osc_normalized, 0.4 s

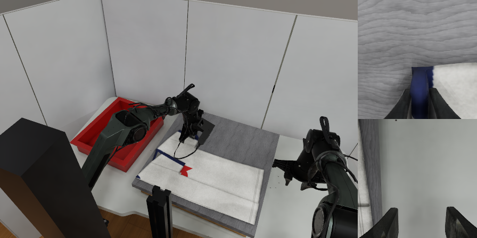R 289 -302 206, 13 -2 -99, -9 -100 0, 37. L 480 81 95, 23 -5 -97, -94 24 -23, 12. Camera -248 -110 899, 68 24 -69, 33 -94 0

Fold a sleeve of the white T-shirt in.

[0.000, 0.000, 0.000, 0.000, 0.000, 0.000, 0.23, 0.004, 0.001, 0.000, 0.000, 0.000, 0.000, 1.00]
